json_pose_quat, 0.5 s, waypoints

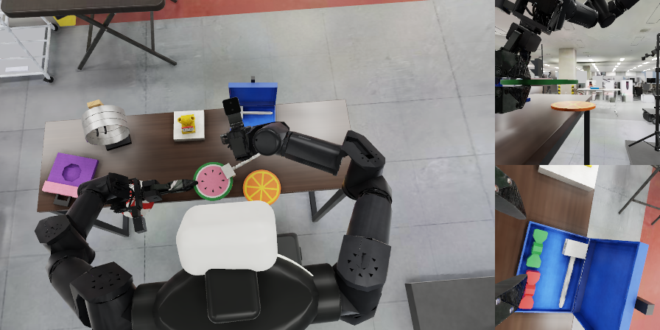R 528 -49 85, 50 -3 -87, 12 -99 11, 76. L 359 124 90, 8 -100 0, -1 0 -100, 7. Camera 38 -32 1269, 30 -2 -95, -11 -99 -1
{"right": {"position": [0.528, -0.049, 0.085], "rotation": [0.035, 0.963, 0.074, 0.257], "gripper": 0.076}, "left": {"position": [0.359, 0.124, 0.090], "rotation": [0.025, -0.029, 0.707, -0.706], "gripper": 0.007}}

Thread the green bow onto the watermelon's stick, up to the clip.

{"right": {"position": [0.540, -0.049, 0.078], "rotation": [0.023, 0.958, -0.011, 0.286], "gripper": 0.077}, "left": {"gripper": 0.000}}
